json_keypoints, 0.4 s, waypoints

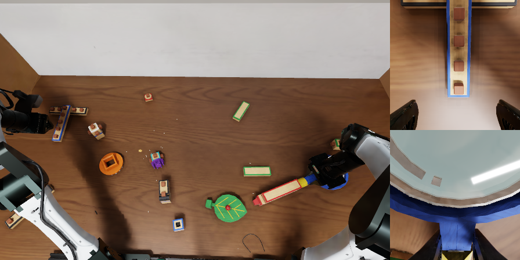R 274 -363 42, -6 21 -98, -92 -39 -3, 23. L 425 586 101, 37 0 -93, -2 -100 0, 63. Camera 54 4 754, 49 3 -87, 3 -100 -2
{"right": {"points": [281.1, -387.9, 159.3, 294.0, -354.4, 42.8, 254.1, -371.2, 41.6]}, "left": {"points": [380.9, 585.9, 212.7, 424.7, 544.1, 101.0, 426.1, 627.1, 101.4]}}

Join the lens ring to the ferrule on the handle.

{"right": {"points": [277.6, -386.4, 145.7, 276.1, -356.3, 29.1, 257.7, -364.3, 29.0]}, "left": {"points": [380.9, 585.9, 212.6, 424.6, 543.5, 101.0, 426.1, 627.7, 101.4]}}
